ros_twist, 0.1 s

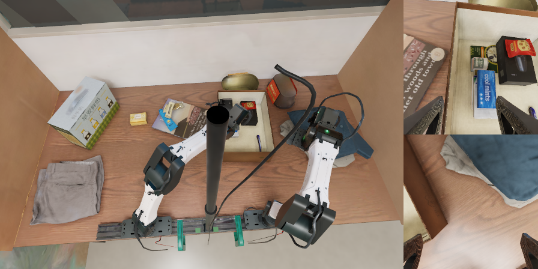R 249 -391 217, 35 -20 -91, -50 -87 0, 92. L 413 -107 168, 70 -11 -70, -5 -99 11, 53. Camera -104 18 1007, 47 -2 -88, -6 -100 -2

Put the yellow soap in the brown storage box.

right_twist: {linear: {x: 0.000, y: 0.000, z: 0.000}, angular: {x: 0.00, y: 0.00, z: 0.00}}
right_gripper: {position: 0.093}
left_twist: {linear: {x: 0.022, y: 0.147, z: -0.022}, angular: {x: -0.01, y: -0.11, z: 0.04}}
left_gripper: {position: 0.054}
